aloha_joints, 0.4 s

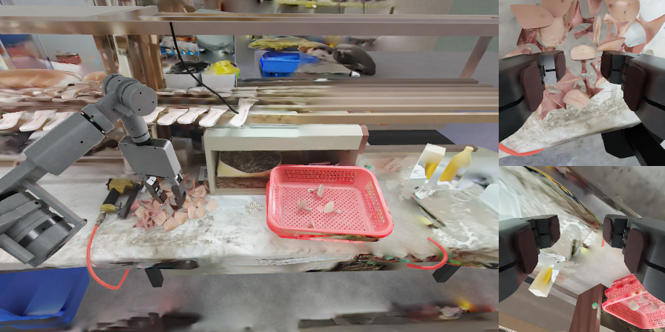R joints 155 -28 81 94 67 -127 -25, 420 -773 220, 37 -2 -93, -50 84 -21, 74. L joints -153 -87 134 -65 -41 103 -26, 686 287 67, 14 -7 -99, -27 -96 3, 64. Torso joints 169. Base. Camera 56 3 701, 80 0 -60, 0 -100 1
[-2.665, -1.521, 2.332, -1.133, -0.712, 1.804, -0.461, 0.63, 2.714, -0.488, 1.410, 1.646, 1.167, -2.218, -0.443, 0.73, 0.169, 0.000, 0.000, 0.000]

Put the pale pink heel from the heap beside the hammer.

[-2.679, -1.569, 2.285, -1.046, -0.670, 1.811, -0.426, 0.62, 2.714, -0.488, 1.409, 1.646, 1.167, -2.218, -0.443, 0.73, 0.169, 0.000, 0.000, 0.000]
